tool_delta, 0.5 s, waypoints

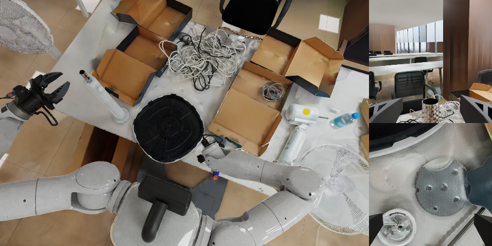R 140 1026 168, 5 97 25, 86 -17 49, 81. L -450 615 373, 75 -7 66, 66 0 -75, 59. Camera 1120, 0 95 31, 100 0 0

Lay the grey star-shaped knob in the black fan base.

R520530501472496561501 L500500500500500500501
